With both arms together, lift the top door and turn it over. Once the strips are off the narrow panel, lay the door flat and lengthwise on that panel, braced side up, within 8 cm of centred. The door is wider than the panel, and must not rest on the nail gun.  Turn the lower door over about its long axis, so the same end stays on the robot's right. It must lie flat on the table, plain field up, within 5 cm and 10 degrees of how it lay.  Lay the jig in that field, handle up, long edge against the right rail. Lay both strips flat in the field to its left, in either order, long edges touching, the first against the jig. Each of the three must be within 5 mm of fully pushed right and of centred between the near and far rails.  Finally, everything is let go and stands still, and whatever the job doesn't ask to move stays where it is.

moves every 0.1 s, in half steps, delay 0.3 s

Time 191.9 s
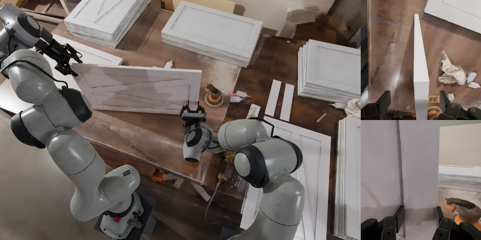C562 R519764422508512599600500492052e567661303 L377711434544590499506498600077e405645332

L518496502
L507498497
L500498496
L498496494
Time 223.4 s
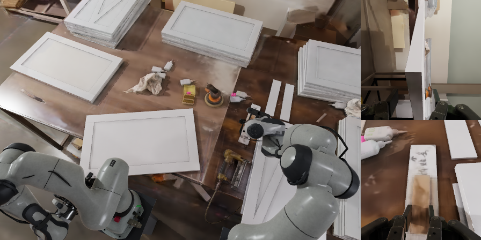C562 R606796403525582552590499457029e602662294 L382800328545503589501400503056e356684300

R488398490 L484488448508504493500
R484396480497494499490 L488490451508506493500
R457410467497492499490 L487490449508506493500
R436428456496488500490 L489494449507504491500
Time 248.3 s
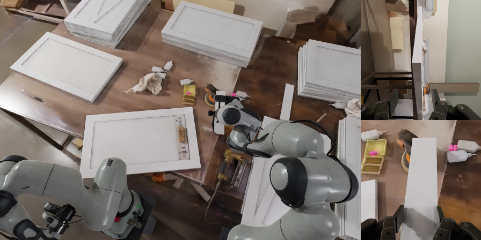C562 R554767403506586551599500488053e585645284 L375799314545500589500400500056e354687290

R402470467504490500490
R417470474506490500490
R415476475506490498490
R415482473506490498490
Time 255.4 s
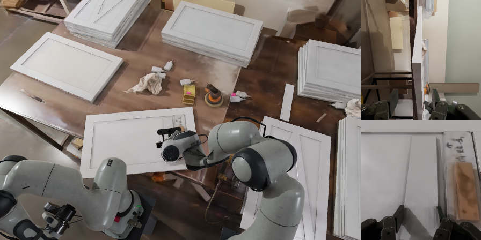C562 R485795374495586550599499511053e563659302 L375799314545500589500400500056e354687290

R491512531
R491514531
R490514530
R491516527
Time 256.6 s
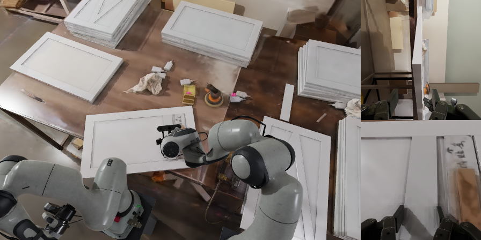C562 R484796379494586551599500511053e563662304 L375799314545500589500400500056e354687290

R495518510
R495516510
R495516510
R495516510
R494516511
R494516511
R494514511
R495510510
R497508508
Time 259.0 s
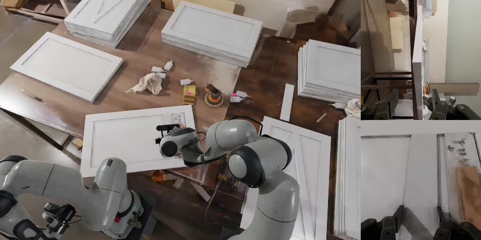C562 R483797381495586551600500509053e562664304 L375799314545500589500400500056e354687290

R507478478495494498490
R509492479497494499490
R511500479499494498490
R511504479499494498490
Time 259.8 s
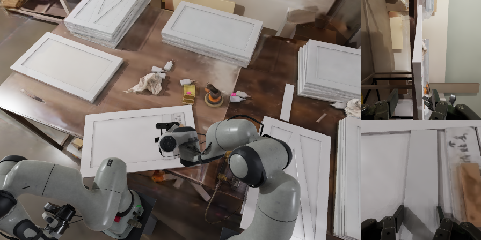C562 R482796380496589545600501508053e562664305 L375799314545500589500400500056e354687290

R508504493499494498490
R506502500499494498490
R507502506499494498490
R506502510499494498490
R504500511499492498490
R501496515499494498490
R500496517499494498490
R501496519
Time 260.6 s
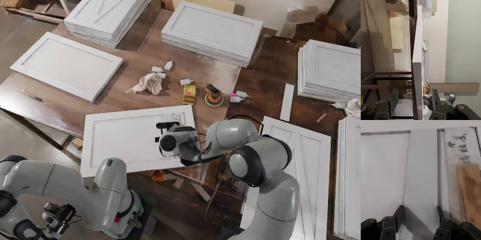C562 R483797381496589545600500508053e562664305 L375799314545500589500400500056e354687290

R501496519
R501500515
R502502510
R502504506
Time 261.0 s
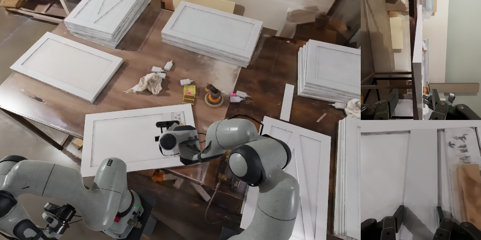C562 R483797383496589545600500509053e562665306 L375799314545500589500400500056e354687290

R503508501
R503508497
R503508492
R503508492
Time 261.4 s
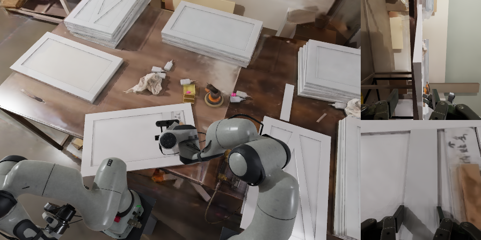C562 R483797384496589546600500509053e562666306 L375799314545500589500400500056e354687290

R503508492
R503508492
R503508492
R503508492
R503508492
R503508492
R503508492
R503508492
R503508492
R503508492
R503508492
R503508492
R504508488
R505508485
R505508481
R506508476
R506508470
R506508466
R508508460497494499490
R508508454497494499490
R509508451497494499490
R510508447497494499490
R511508444498494501490
R509508441498494501490
R509508441497494499490
R510508443496494500490
R510508443496494500490
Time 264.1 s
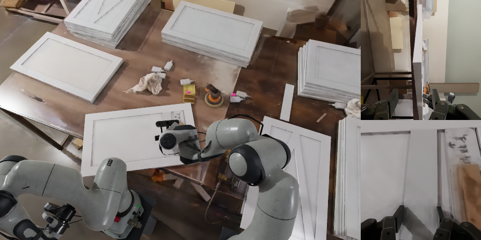C562 R482797384496589546600500510053e562666306 L375799314545500589500400500056e354687290

R510508443496494500490
R510508443496494500490
R510508443496494500490
R510508443496494500490
R510508443496494500490
R510508443496494500490
R510508443496494500490
R510508443496494500490
R510508443496494500490
R510508443496494500490
R500500500500500500490
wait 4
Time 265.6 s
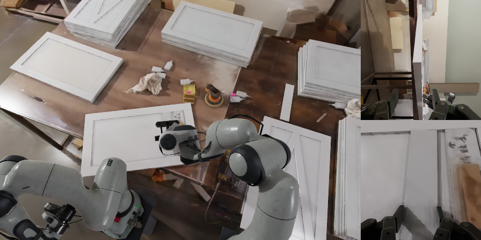C562 R482797384496588547600500510053e562666306 L375799314545500589500400500056e354687290

R500498496
R500496494
R501494491502500499490
R501492487
R502492484
R503492480
R504492477
R504492473
R506492470
R506492466
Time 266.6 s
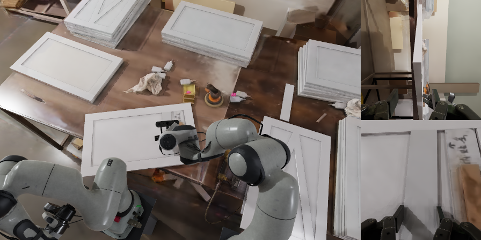C562 R482797384496588547600500509053e562666306 L375799314545500589500400500056e354687290

R505492464
R506492461502496499490
R507492457
R508492454
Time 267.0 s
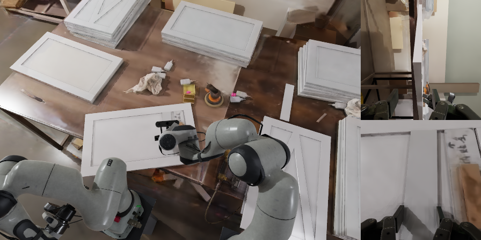C562 R482797384496588547600500508053e562666306 L375799314545500589500400500056e354687290

R508492454
R509492451
R508492450
R509492445
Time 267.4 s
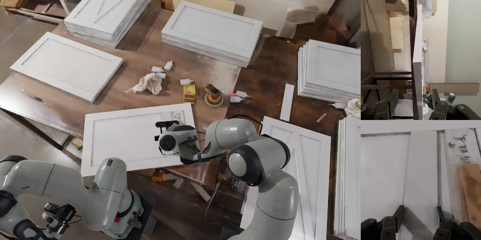C562 R482797383496588548600500509053e562666306 L375799314545500589500400500056e354687290

R510492447
R510492449
R511492451
R512492453
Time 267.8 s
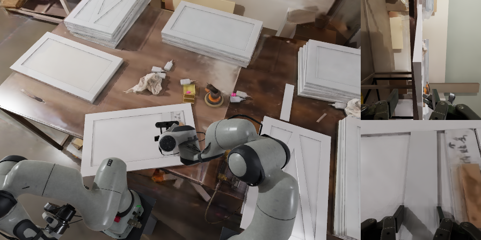C562 R482797383496588548600500508053e562665306 L375799314545500589500400500056e354687290

R512492453
R511492455
R512492463
R511492472
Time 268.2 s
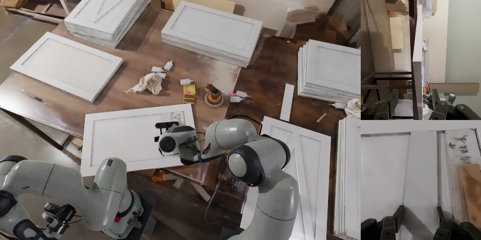C562 R482797382496588548600500508053e562665305 L375799314545500589500400500056e354687290

R508492477
R508492482
R506492489
R506492498
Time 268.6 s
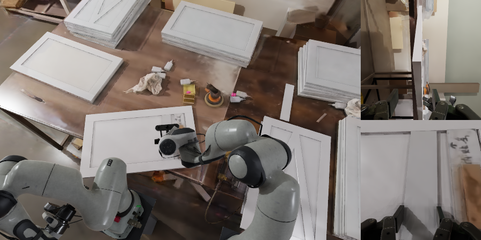C562 R482797378496588548600500509053e562663304 L375799314545500589500400500056e354687290

R503494501
R500494504
R497496503
R497496503
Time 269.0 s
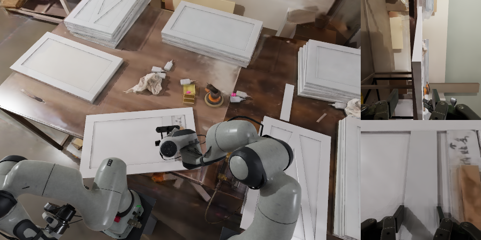C562 R483797376496588547600499510053e562662303 L375799314545500589500400500056e354687290

R495496504
R497498503
R497498503
R500498504
R500500504
R502500506
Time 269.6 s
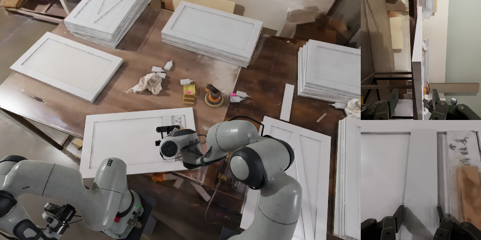C562 R483796376495588547599500510053e562661303 L375799314545500589500400500056e354687290

R502500506
R502504506
R500506504497500499490
R500508504
R499512503496500500490
R499512503
R497512503
R496512501
R496512501
R496512501
R496512501
R496512501
R494512502
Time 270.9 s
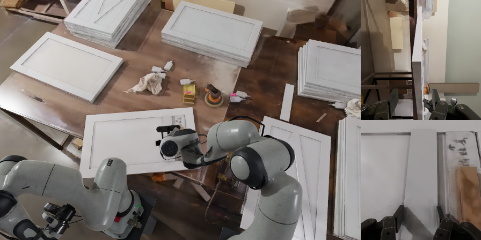C562 R484796376495588547599500510053e562661303 L375799314545500589500400500056e354687290

R494510502
R495510504
R495508504
R496506501
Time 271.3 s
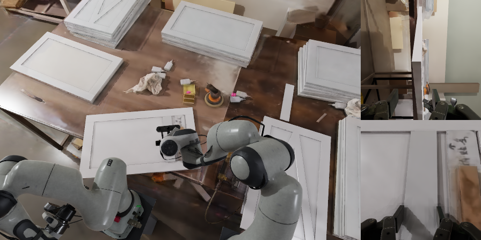C562 R484796376496588546599499510053e562662303 L375799314545500589500400500056e354687290

R497504499
R499504498
R499504498
R499502498
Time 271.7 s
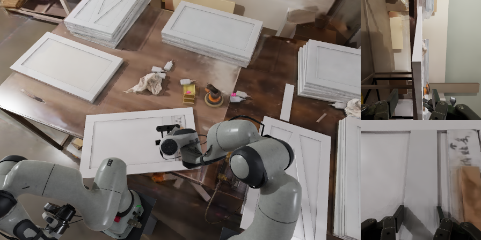C562 R483797377495589546599500510053e563663304 L375799314545500589500400500056e354687290

R499504498
R499504498
R499502498
R499504498
R499504498
R499502498
R499502498500500500536
R499502498500500500536
R499504498500500500536
R497502499500500500524
R499496503502500499513
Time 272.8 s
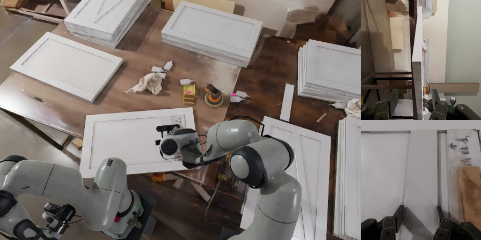C562 R483797377495589546599500510058e563663304 L375799314545500589500400500056e354687290

R499492503
R501492502
R503494501
R503494501
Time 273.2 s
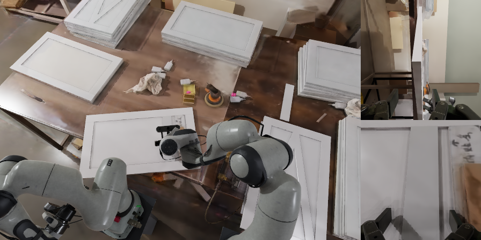C562 R483798376495589545600500510088e563663304 L375799314545500589500400500056e354687290

R504494500
R504494500
R504494500
R507460502
R507426502
R541402506502504499500
R576392507
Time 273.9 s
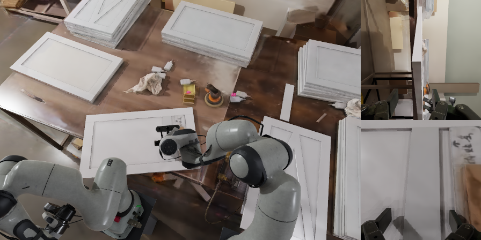C562 R483798377495589545599500510088e563663304 L375799314545500589500400500056e354687290

R608422503501506497500
R621456496499506498500
R619484491497508499500
R587496486496506501500
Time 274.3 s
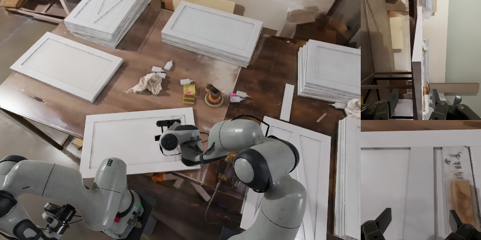C562 R486786381496588547600500509088e565657300 L375799314545500589500400500056e354687290

R581498492
R581496499501504502500
R591492503
R578490502
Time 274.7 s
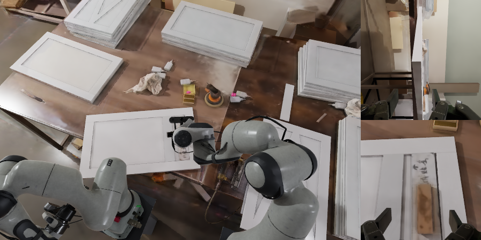C562 R502783382499588548600499504088e571651294 L375799314545500589500400500056e354687290

R582490501503502501500
R584490502503504501500
R593490503
R577490500503502501500
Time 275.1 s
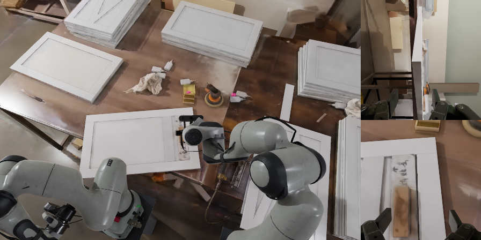C562 R514784384500588548600499501088e575650293 L375799314545500589500400500056e354687290

R580488501503502501500
R582488503503502501500
R590488506503504501500
R576488503
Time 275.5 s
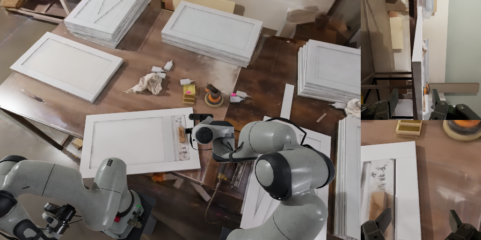C562 R526784387502588548600499498088e578649291 L375799314545500589500400500056e354687290

R576488503502502499500
R579486506
R587482509502502499500
R573482506
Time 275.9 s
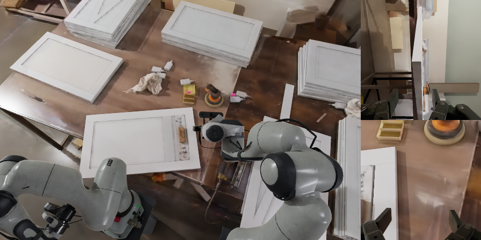C562 R538783390503587549600499494088e582649290 L375799314545500589500400500056e354687290

R575482512503502501500
R577484515503502503500
R584484519503504503500
R570488516
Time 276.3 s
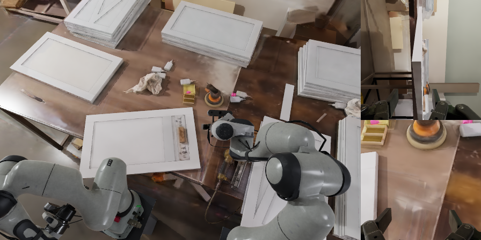C562 R550782392505587549600498492088e585648288 L375799314545500589500400500056e354687290

R571492518503502503500
R573498521503502503500
R580504525503504503500
R566506522
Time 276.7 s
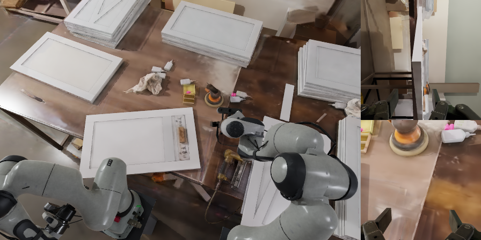C562 R563781395507586550599498489088e589648287 L375799314545500589500400500056e354687290

R567512523
R568520527500500506500
R575524533500502506500
R561526530499502509500
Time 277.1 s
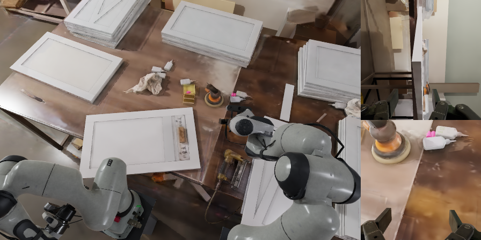C562 R575779398510585552599497486088e592649286 L375799314545500589500400500056e354687290

R562524532499502509500
R565522535501502508500
R575520540501504508500
R560518535501504508500
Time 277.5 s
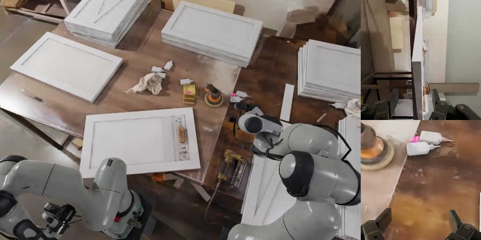C562 R587780401512585552599496484088e596651287 L375799314545500589500400500056e354687290

R563518536501502508500
R566518537503502507500
R576516541503504507500
R563516536504504509500
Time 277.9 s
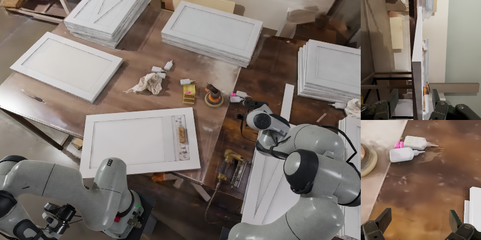C562 R598780406514585552598496481088e600654288 L375799314545500589500400500056e354687290

R564518538504502509500
R565518541504502509500
R574516547504504509500
R561516541503504507500
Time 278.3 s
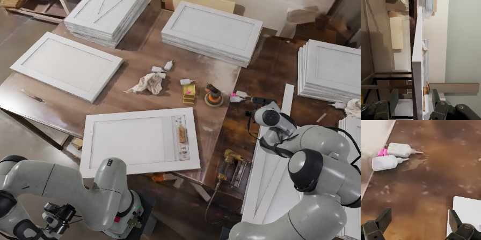C562 R609780410515584552598495479088e605658288 L375799314545500589500400500056e354687290

R566518543503504507500
R569518544502504506500
R577518550502504506500
R565518541503504507500
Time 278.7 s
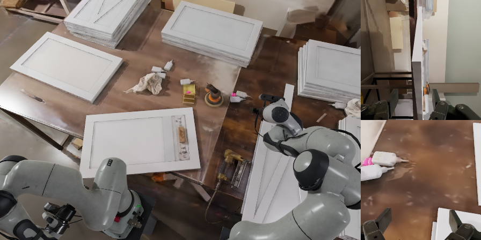C562 R620780415515584553597497477088e610662289 L375799314545500589500400500056e354687290

R569518544503504507500
R573518545503506507500
R581518550503506507500
R568516542503506507500
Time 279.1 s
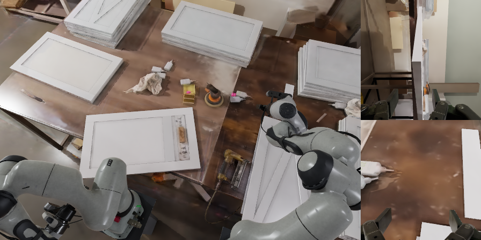C562 R631780420517583553597496475088e615668289 L375799314545500589500400500056e354687290

R570518544505506507500
R576518546505506507500
R583518549503506507500
R570518544503504507500
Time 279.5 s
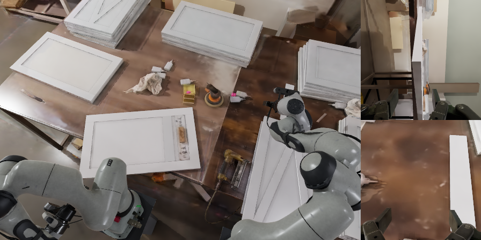C562 R641780425518583553596497472088e619674290 L375799314545500589500400500056e354687290

R575522544505504507500
R579526544505506507500
R589528547505506507500
R572526541503506507500
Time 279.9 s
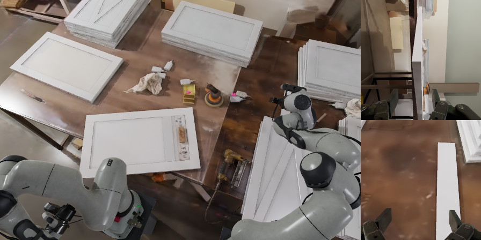C562 R652780431520583553595496470088e622682292 L375799314545500589500400500056e354687290

R565546539505506507500
R557566536505506507500
R553576533505504507500
R540580525502504506500
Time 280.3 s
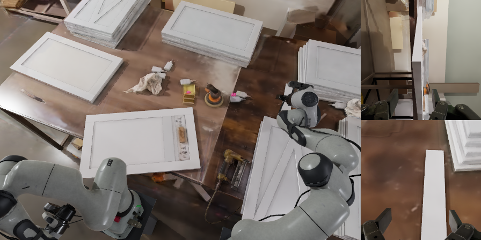C562 R663781436521582553595497468088e623691294 L375799314545500589500400500056e354687290

R531576518502504506500
R521566511502504506500
R516556507502502506500
R515546505
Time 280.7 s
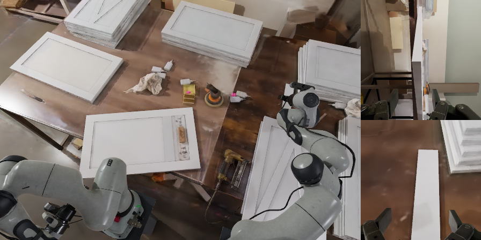C562 R668788439521582553594497467088e622702297 L375799314545500589500400500056e354687290

R512540504
R511530502
R511532500
R508532499
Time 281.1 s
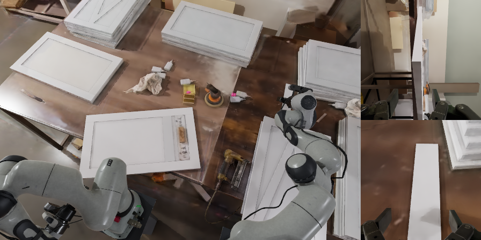C562 R669795440521582553594498467088e620709299 L375799314545500589500400500056e354687290

R507536497
R507536497
R507532497
R508526499
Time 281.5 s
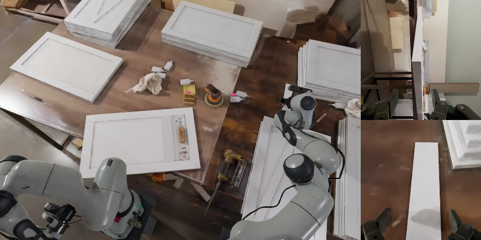C562 R670797441521582553594498467088e620712300 L375799314545500589500400500056e354687290

R508522499
R507520497
R507520497
R507520497
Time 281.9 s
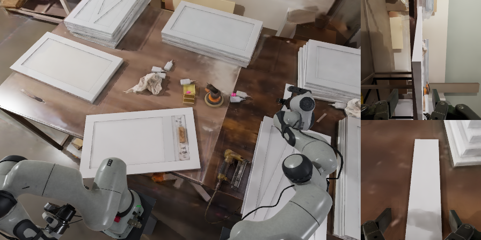C562 R670798441521582553594498467088e619714300 L375799314545500589500400500056e354687290

R507518497
R506514498
R504508499
hold
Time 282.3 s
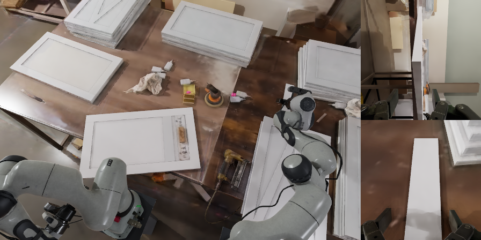C562 R670800441520582553594499466088e619715300 L375799314545500589500400500056e354687290

R498496501
R498494501
R497494499
R497496499
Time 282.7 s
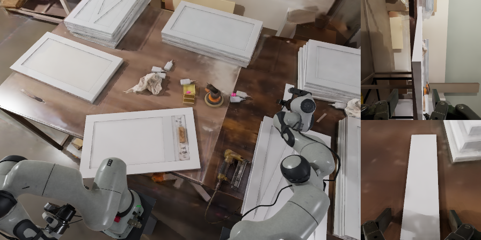C562 R671802440519582554594500466088e618717300 L375799314545500589500400500056e354687290

R499498498
R499498496
R499498498
R499498496
R499498496
R501496497499500498460
R503496497497500499460
R503496497497500499460
